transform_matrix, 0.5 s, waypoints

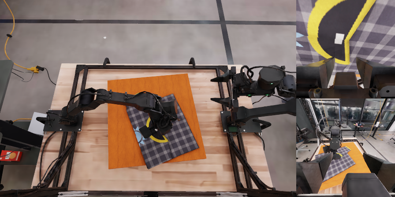R 25 -240 374, 12 94 -33, 99 -13 0, 80. L -93 -47 125, -43 -27 -86, 53 -85 1, 41. Camera -307 19 1024, 41 0 -91, 1 -100 0
right matrix: 0.041 0.992 0.121 0.025 0.323 -0.128 0.938 -0.240 0.946 0.001 -0.325 0.374; gripper: 0.080
left matrix: 0.731 0.533 -0.427 -0.093 0.457 -0.846 -0.274 -0.047 -0.507 0.006 -0.862 0.125; gripper: 0.041

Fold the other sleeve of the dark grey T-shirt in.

left matrix: 0.731 0.533 -0.427 -0.093 0.456 -0.846 -0.276 -0.047 -0.508 0.007 -0.861 0.122; gripper: 0.042
